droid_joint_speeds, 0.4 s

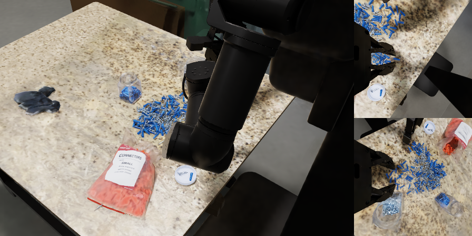R joints -46 -42 78 -111 -74 65 -25, 301 -98 81, 13 21 -97, 84 -54 0, 56. L joints -5 31 -56 -109 -65 2 -82, 178 51 35, -12 -9 -99, -57 82 0, 23. Camera -206 730 898, 43 -56 -71, -79 -61 0

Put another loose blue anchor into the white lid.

[0.00, 0.00, 0.00, 0.00, 0.00, 0.00, 0.00, 0.40, -0.01, -0.04, -0.03, 0.13, -0.02, -0.02, 0.09, 0.76]
